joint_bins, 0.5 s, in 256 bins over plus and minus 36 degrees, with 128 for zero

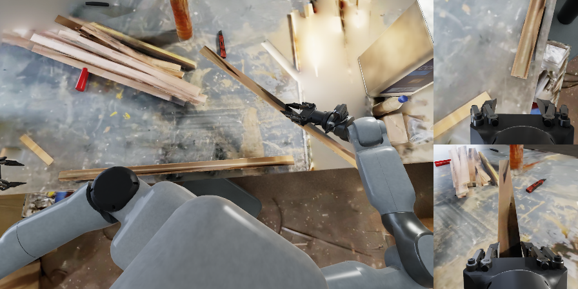R joints 23 44 -69 77 62 -11 -50, 575 -17 154, 9 80 -59, 99 -12 -1, 40. L joints 163 -66 -112 -77 -20 -30 81, -216 674 161, 17 -13 -98, -60 -80 0, 72. Camera 111 12 972, 21 14 -97, 56 -83 0

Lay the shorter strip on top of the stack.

129 131 128 135 127 127 128 0 128 128 128 128 128 128 128 206
